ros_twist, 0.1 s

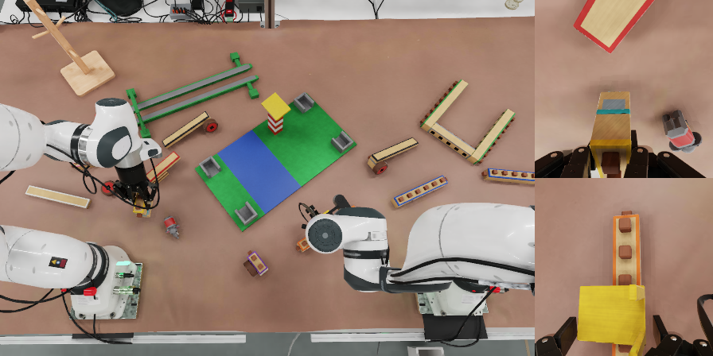R 124 -152 37, 23 -17 -96, -83 -55 -10, 83. L 191 417 69, -50 3 -87, -7 -100 0, 32. Camera -87 15 1036, 35 1 -94, -1 -100 -1

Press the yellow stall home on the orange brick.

right_twist: {linear: {x: 0.004, y: -0.004, z: -0.001}, angular: {x: 0.00, y: 0.00, z: 0.00}}
right_gripper: {position: 0.085}
left_twist: {linear: {x: 0.000, y: 0.000, z: 0.000}, angular: {x: 0.00, y: 0.00, z: 0.00}}
left_gripper: {position: 0.000}
